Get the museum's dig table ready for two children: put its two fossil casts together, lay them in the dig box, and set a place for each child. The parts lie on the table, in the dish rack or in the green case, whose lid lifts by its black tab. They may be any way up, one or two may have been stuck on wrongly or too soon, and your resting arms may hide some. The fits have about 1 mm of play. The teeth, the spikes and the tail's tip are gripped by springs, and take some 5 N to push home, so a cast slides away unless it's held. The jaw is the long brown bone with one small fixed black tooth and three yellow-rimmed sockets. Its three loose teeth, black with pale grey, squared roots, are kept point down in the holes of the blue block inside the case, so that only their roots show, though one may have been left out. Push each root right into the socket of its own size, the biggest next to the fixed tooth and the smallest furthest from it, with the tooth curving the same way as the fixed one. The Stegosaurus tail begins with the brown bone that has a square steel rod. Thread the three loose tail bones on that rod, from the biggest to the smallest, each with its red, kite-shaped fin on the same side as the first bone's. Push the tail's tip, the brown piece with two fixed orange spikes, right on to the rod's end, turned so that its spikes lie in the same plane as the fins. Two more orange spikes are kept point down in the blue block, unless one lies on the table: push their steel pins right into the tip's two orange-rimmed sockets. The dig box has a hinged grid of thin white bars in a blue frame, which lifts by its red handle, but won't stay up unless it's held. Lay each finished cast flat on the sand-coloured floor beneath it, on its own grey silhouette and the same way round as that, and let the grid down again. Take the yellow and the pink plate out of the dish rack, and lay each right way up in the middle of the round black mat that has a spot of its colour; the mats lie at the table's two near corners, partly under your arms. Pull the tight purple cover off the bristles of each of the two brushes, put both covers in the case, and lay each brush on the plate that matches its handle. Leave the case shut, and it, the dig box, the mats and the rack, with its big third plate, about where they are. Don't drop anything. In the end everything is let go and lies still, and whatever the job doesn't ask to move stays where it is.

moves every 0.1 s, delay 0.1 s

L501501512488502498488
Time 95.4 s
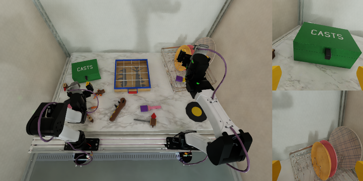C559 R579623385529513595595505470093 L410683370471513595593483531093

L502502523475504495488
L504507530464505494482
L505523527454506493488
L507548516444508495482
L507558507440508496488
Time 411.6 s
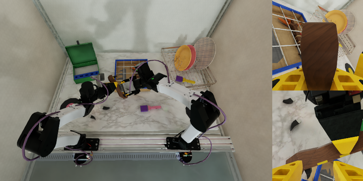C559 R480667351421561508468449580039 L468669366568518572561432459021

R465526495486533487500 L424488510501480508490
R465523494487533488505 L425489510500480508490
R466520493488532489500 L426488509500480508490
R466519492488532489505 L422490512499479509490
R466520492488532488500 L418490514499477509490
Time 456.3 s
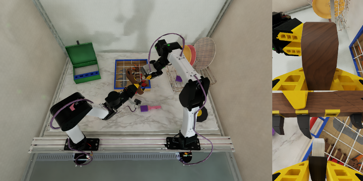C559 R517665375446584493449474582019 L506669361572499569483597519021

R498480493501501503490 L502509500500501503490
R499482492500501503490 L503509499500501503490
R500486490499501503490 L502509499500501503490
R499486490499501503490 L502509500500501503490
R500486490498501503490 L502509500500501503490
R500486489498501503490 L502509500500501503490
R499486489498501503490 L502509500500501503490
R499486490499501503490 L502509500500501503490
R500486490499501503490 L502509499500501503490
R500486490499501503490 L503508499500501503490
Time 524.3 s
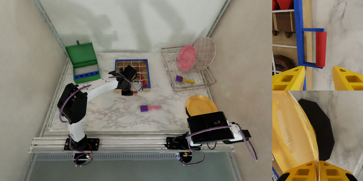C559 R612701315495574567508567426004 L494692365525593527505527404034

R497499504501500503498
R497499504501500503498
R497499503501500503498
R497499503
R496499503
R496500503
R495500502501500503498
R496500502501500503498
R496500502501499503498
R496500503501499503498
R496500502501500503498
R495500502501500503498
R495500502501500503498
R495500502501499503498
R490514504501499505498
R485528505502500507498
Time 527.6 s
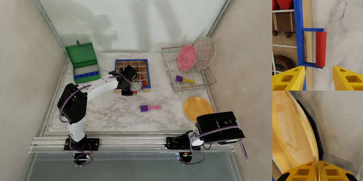C559 R611711316493573568505569428004 L494692365525593527505527404034

R495505499498500503498
R495504498498499503498
R495504498498499502498
R495504499498499502498
R495504499
R495505498498500503498
R495504498498500503522
R495504498498499503522
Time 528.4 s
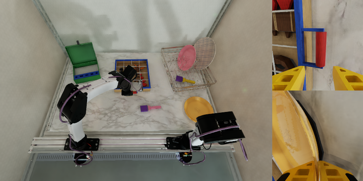C559 R611711316493573568505569427006 L494692365525593527505527404034

R495504499498499503515
R495504499
R495503500
R495503500
R497497494499499500509
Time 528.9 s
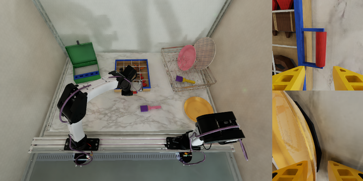C559 R612711316494574567505568427024 L494692365525593527505527404034

R499491489499499497509
R499482487500499497514
R495477487502499499509
R488470487500497501500
R481464487498495502500
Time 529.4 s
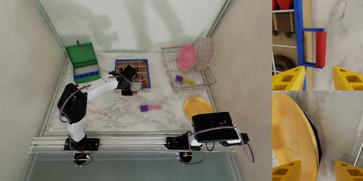C559 R616705312502574567511567426042 L494692365525593527505527404034

R478466517498492493500
R477472547497490486500
R477468572498489481500
R488464576500495478500
R501469573499502478494
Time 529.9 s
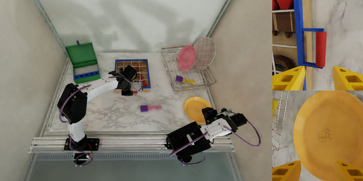C559 R608689327505574567543559432042 L494692365525593527505527404034

R510471573498506477494
R514467576498505471495
R515465578499503467500
R514463578499501465500
R512458577501499463500
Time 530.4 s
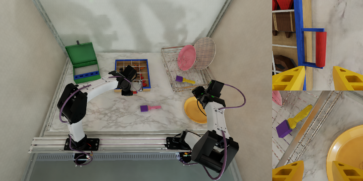C559 R601679358517575564568538437035 L494692365525593527505527404034

R510457578501498463500
R507460576499496463500
R505463575498494463494
R504464574497493462494
R512477566497495467500
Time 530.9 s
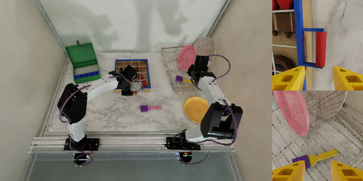C559 R599664390537565567584507447031 L494692365525593527505527404034

R520489559497498472500
R525505543497499482500
R524513533498499490500
R519512521500500494500
R518507516502501496500
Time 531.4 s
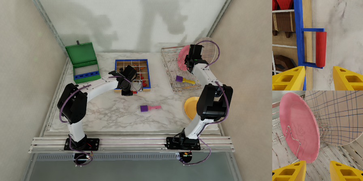C559 R602663409546558567587485453029 L494692365525593527505527404034

R512503513503501498500
R509502511503502499500
R507502510
R507503509502501499500
R501509506499500500500
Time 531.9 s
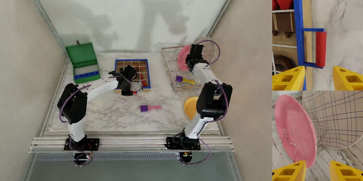C559 R604663411547557567587485453029 L494692365525593527505527404034

R495514504497499501500
R495514504497500501500
R498514503497500501500
R499514503497500501500
R499514503497500501500
R499514503497500501500
R499514503497500501500
R499514503497500501500
R499512503
R499507502
hold
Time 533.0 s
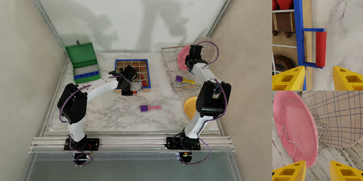C559 R604667411547559566587484453029 L494692365525593527505527404034

R499498501
hold
hold
hold
hold
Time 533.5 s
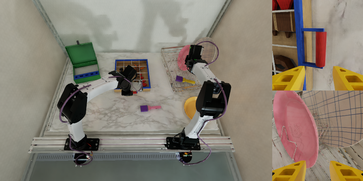C559 R604666412547559566587484453029 L494692365525593527505527404034

R506516502499500502500
R513531505499501504500
R517528513501500502500
R519518519504500500500
R519507518505500498500
R517499519506499497500
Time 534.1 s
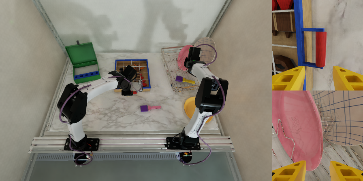C559 R606677415544563564587486454029 L494692365525593527505527404034

R516495519506498497500
R516496519506499497500
R514496514505500498500
R512496509505501499500
R510493506505501499500
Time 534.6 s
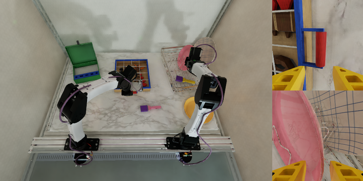C559 R608678419544562565588486454029 L494692365525593527505527404034

R510492505505500498500
R507491505505501498500
R504491505505503497500
R504492504505503497500
R505492504505503498500
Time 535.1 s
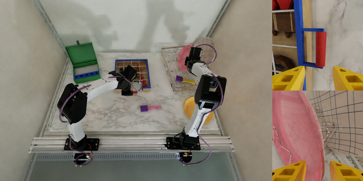C559 R608678420544561566588487454029 L494692365525593527505527404034

R507492504505503498500
R508492504505503497500
R508492504505503497500
R507492504504503497500
R507493503504503497500
R507493503504503497500
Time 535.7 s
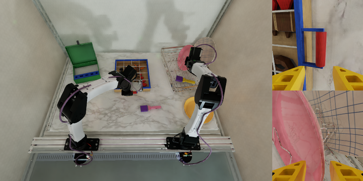C559 R608678420544561566588487454029 L494692365525593527505527404034

R507493503504503497500
R507493503504503497500
R507493503504503497500
R507494502503502498500
R505496502502502498500
R504498500
R504499500
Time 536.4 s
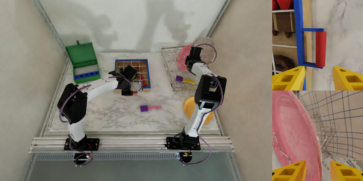C559 R609676421546558567587487452029 L494692365525593527505527404034

R503500500
R502500500
R502500500
R502500500
R502500500
R502501500
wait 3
R502501500
R501501500500500500491
R500500500500500500491
R500499500500500500484
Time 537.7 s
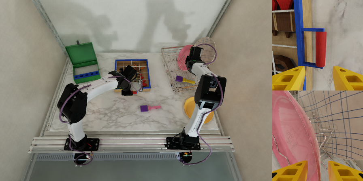C559 R610676421547558567586486451023 L494692365525593527505527404034

R500500500500500500486
R500499500500500500489
R500499500500500500495
hold
hold
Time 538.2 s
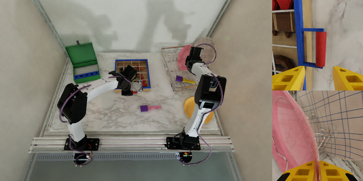C559 R610676421548557566586485451003 L494692365525593527505527404034

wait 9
R495493497501499495498 L497495492502502502500
R492487492501499490498 L494489485503504503500
R490483492501499486498 L492482484505505504500
R488479492502499484498 L490477488506505504500
R496465492501498488498 L487478493507504505500
R504452492500497492498 L485482494506504506500
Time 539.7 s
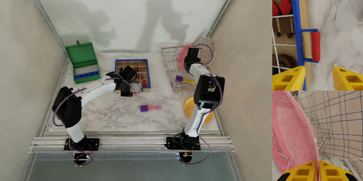C559 R608675420552553567584479451003 L494685361527592529501530405034

R508441492500498495498 L485483493506504507500
R510430493501498496498 L486482493507505507500
R509424492503498497498 L487477494508505506500
R509424490503498497498 L489472497509504505500
R508430491500498498498 L489471497509504505500
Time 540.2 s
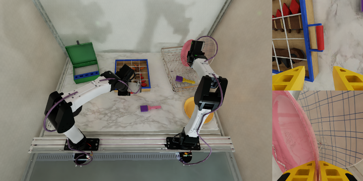C559 R611661421554552566584474452003 L491677358527590535495538408034

R508436493497497499498 L490471498509504505500
R487443487496496506498 L490470499510504504500
R468459481492494512498 L490468499510504504500
R446492464485493521498 L489468498510504504505
R429513451481491527498 L490468498510504504505
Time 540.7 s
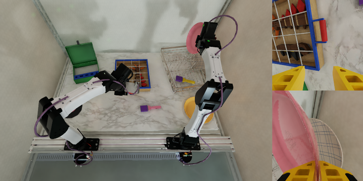C559 R610632420550549571586482451003 L488668356526587541489545411035

R416538445476489531498 L489469498510504504500
R414540438474490532498 L489469498509504505500
R418528435478492532498 L489469498509504505500
R421521435480493532498 L489469498510504505500
R421518437481493533498 L489470497510504504500
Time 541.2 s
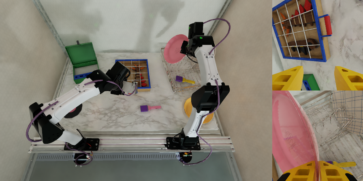C559 R576645405514580558593508465003 L485658353527584547483552416038

R421516439482493533498 L488470497509504504500
R419513445484492533498 L489469497509503504500
R418510451487491534498 L489469498510503504500
R419508451487491534498 L489470497510503505500
R419507451487491534498 L488470497510503505500
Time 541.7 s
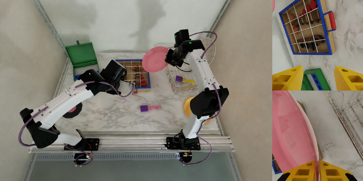C559 R549652390480588542588535468003 L482650350527582551478557421038

R420504454488491534498 L490469506512502503500
R421502456489491534498 L492468514514502501500
R431499461491492531498 L499495519509502502500
R441495466493493528498 L506519522503502503500
R457490475497494522498 L508523523
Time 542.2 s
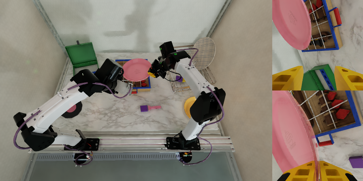C559 R521661375447582522574557465003 L480644350528578556472562427038

R469486482499495517498 L508521521
R481484487503495512498 L508511519
R489485488505494508498 L507505516502498498500
R494488488504495506498 L505503514502499498500
R496488487503495505498 L505504513
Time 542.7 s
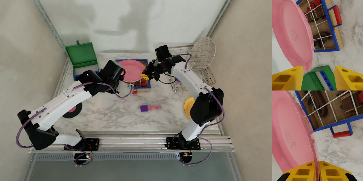C559 R512661373436574519566566464003 L481649352527579555470561427038

R498491493503498502498 L501501512502499501500
R500494499503499500498 L497497510502499502500
R500494499503499500498 L497497510502499502500
R500494499503499500498 L497497510502499502500
R500494499504499500498 L498497509502498502500
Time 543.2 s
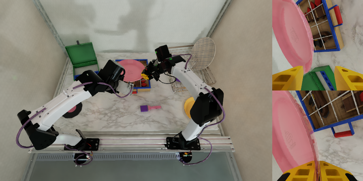C559 R512661373435574519565566463003 L481649353527579556470562427038

R500494499504498500498 L498497509502498502500
R499494499504498500498 L498497509
R499494499504498500498 L498498509
R499494499504498500498 L499497509
R499494499504498500498 L499497509
R499494499504498500498 L499498509
R499494499504498500498 L499498509
R500494498504498500498 L499498509
R500494498503498500498 L499497509
R500495498503498500498 L499498509
